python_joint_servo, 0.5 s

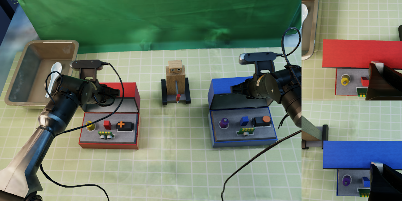R joints 15 94 -80 -5 52 12, 408 -210 188, 47 5 -88, 8 -100 -1, 12. L joints -14 90 -76 7 53 -16, 390 233 188, 46 0 -89, 0 -100 0, 12. Camera -2 5 851, 49 10 -87, 5 -100 -8
right.servo_j([0.262, 1.636, -1.392, -0.081, 0.908, 0.206])
right.gripper.move(0.012)
left.servo_j([-0.238, 1.574, -1.324, 0.130, 0.928, -0.284])
left.gripper.move(0.012)

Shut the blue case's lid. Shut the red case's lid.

right.servo_j([0.324, 1.392, -0.990, -0.155, 0.744, 0.319])
right.gripper.move(0.009)
left.servo_j([-0.334, 1.327, -0.935, 0.228, 0.781, -0.450])
left.gripper.move(0.009)
